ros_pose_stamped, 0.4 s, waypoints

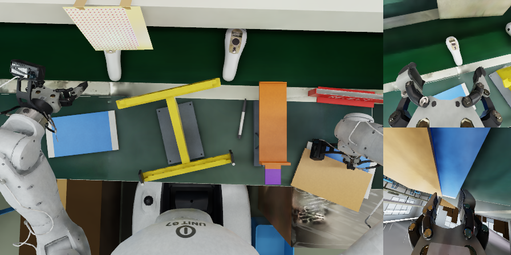R 215 -554 23, -35 -42 -84, 93 -29 -25, 51. L 459 350 214, 80 -21 -56, -25 -97 1, 120. Camera 298 -12 962, 3 1 -100, 0 -100 -1
right_pose: {position: {x: 0.2154, y: -0.5542, z: 0.0234}, orientation: {x: 0.752, y: 0.595, z: -0.279, w: 0.056}}
right_gripper: {position: 0.0509}
left_pose: {position: {x: 0.4587, y: 0.3504, z: 0.2137}, orientation: {x: 0.877, y: -0.109, z: 0.463, w: 0.061}}
left_gripper: {position: 0.1202}

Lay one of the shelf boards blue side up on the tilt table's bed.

right_pose: {position: {x: 0.1922, y: -0.5512, z: 0.0294}, orientation: {x: 0.758, y: 0.586, z: -0.283, w: 0.049}}
right_gripper: {position: 0.0504}
